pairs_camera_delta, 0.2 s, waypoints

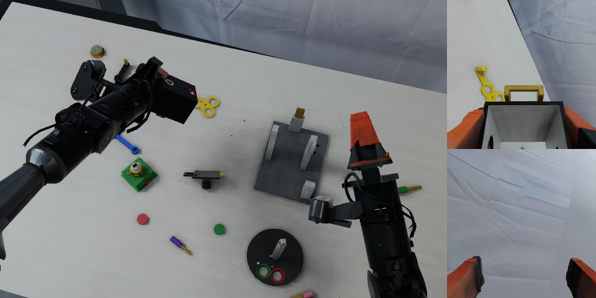R 192 -31 598, -17 -98 11, -34 -5 -94, 70. L -136 -120 823, 29 -40 87, 53 -69 -50, 58. Camera 895, 0 -42 -91

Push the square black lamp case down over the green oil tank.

R: position x=+0 y=+0 z=+0 grip=-1 | L: position x=-22 y=-10 z=-4 rotation rx=+7.6 ry=-5.6 rz=+7.3 grip=-41
